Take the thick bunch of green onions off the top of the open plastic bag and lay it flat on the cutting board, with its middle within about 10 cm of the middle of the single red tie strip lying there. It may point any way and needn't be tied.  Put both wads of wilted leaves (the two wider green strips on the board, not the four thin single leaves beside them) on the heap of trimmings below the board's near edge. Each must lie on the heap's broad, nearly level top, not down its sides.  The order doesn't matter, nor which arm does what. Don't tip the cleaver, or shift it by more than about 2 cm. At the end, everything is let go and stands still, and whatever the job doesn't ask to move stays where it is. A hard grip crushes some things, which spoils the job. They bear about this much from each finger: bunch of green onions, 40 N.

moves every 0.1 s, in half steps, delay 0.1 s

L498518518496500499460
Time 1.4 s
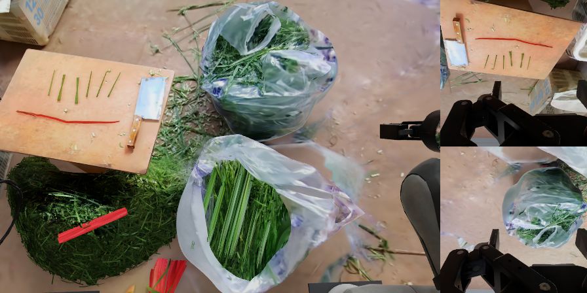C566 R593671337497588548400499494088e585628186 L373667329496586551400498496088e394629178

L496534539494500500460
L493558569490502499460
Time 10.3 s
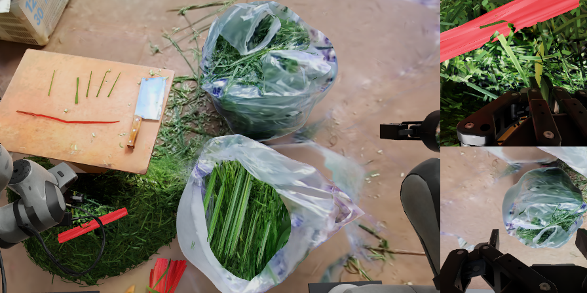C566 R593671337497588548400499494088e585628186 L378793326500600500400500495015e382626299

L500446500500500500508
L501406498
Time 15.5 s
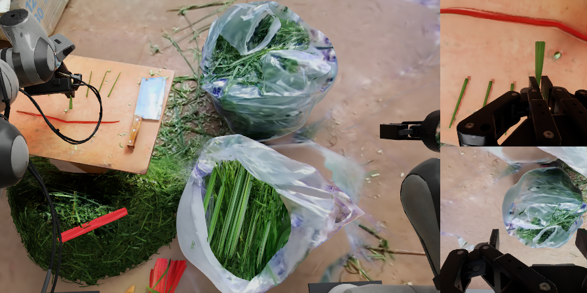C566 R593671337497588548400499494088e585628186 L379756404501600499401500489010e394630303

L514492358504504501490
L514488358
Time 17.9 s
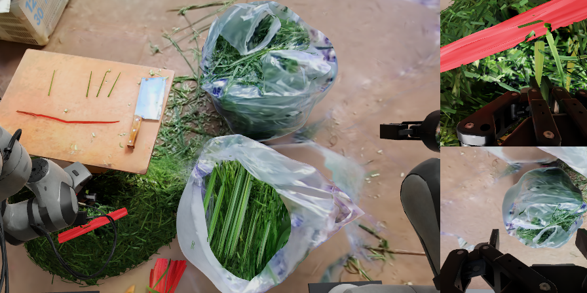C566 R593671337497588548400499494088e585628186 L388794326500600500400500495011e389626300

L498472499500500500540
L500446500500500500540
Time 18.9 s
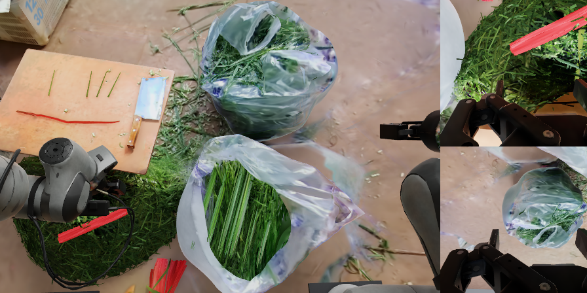C566 R593671337497588548400499494088e585628186 L417766328501600500400501503082e403606269

L637508510499510502500
L637506512500510500500
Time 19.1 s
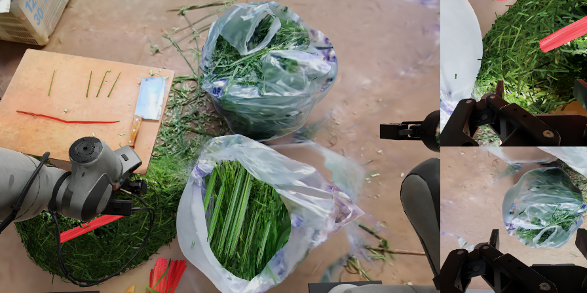C566 R593671337497588548400499494088e585628186 L432767329500600500400500507082e408608270

L637506512500510500500
L637508512500510500500
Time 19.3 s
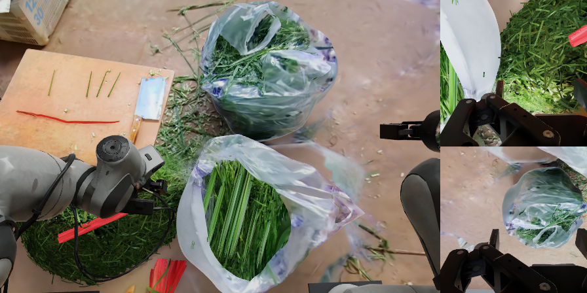C566 R593671337497588548400499494088e585628186 L446767329500600500401500511082e414610271

L636508514499510502500
L639508513499510502500
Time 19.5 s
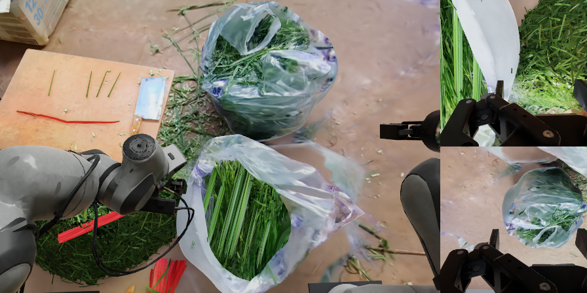C566 R593671337497588548400499494088e585628186 L461767330500600500401500515082e419612273

L639514513499510502500
L637520512500510500500
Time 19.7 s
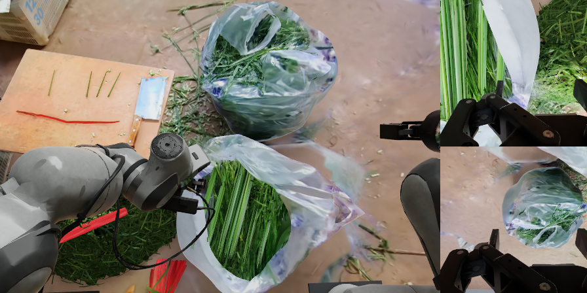C566 R593671337497588548400499494088e585628186 L475768331500600500402500519082e425616274

L630540512500508500500
L628552514499508502500
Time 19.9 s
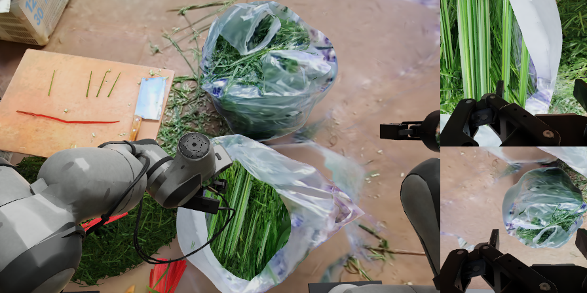C566 R593671337497588548400499494088e585628186 L489770332500600500402500522082e432621276

L609572514499506502500
L595582512
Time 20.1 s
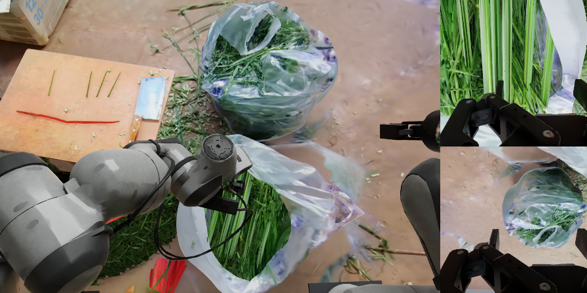C566 R593671337497588548400499494088e585628186 L502776333500600500403500525082e439628279

L560576509
L544564508
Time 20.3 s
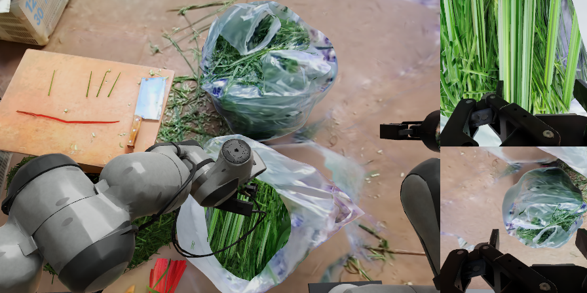C566 R593671337497588548400499494088e585628186 L510784333500600500403500525082e446636282

L520530504
L507510504
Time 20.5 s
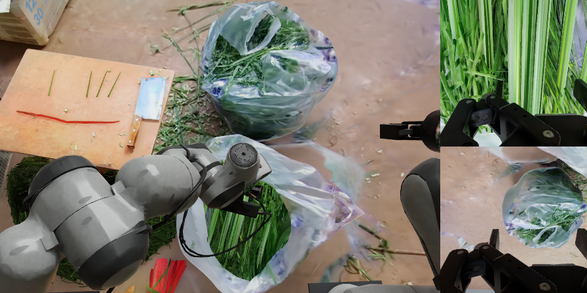C566 R593671337497588548400499494088e585628186 L513790334500600500403500525082e449642283

hold
hold
